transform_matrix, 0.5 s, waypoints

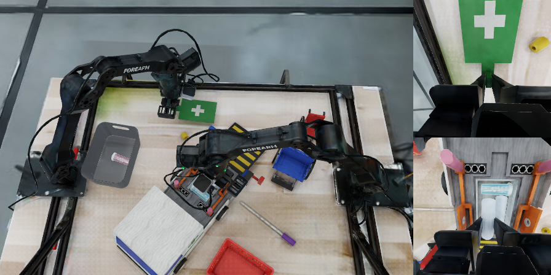R -1 -15 66, 0 0 -100, 60 80 0, 19. L 264 138 46, -1 0 -100, -99 11 1, 9. Camera -309 -5 1013, 42 2 -91, 3 -100 -1
right matrix: -0.798 0.603 -0.004 -0.001 0.603 0.798 0.005 -0.015 0.006 0.001 -1.000 0.066; gripper: 0.019
left matrix: -0.112 -0.994 -0.006 0.264 -0.994 0.112 0.004 0.138 -0.004 0.006 -1.000 0.046; gripper: 0.009

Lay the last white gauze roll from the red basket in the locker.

right matrix: -0.798 0.603 0.003 -0.001 0.603 0.798 0.004 -0.015 0.000 0.004 -1.000 0.040; gripper: 0.032
left matrix: -0.112 -0.994 -0.005 0.264 -0.994 0.112 0.004 0.138 -0.003 0.006 -1.000 0.046; gripper: 0.000
